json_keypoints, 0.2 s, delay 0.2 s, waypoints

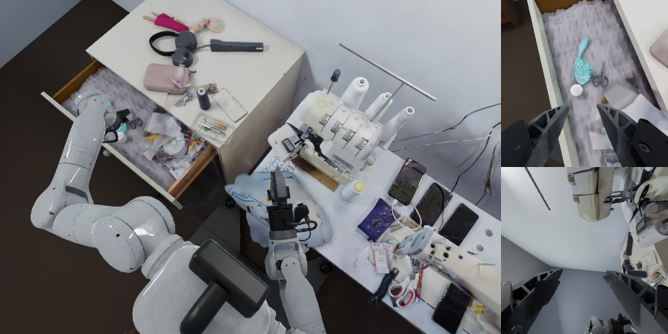R 325 84 232, 69 69 21, 9 20 -98, 69. L 168 688 -4, 7 29 -95, 96 -27 -1, 45. Camera 94 -16 1044, 24 19 -95, 62 -78 0
{"right": {"points": [241.5, 0.9, 206.7, 320.4, 75.0, 275.1, 328.8, 92.6, 188.0]}, "left": {"points": [159.5, 652.2, 110.7, 199.4, 678.7, -3.9, 137.4, 696.4, -3.3]}}

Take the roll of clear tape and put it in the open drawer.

{"right": {"points": [240.8, 0.5, 207.6, 319.9, 74.8, 275.9, 328.6, 91.8, 187.6]}, "left": {"points": [160.9, 647.9, 122.2, 203.1, 674.9, 8.5, 141.3, 693.1, 8.2]}}
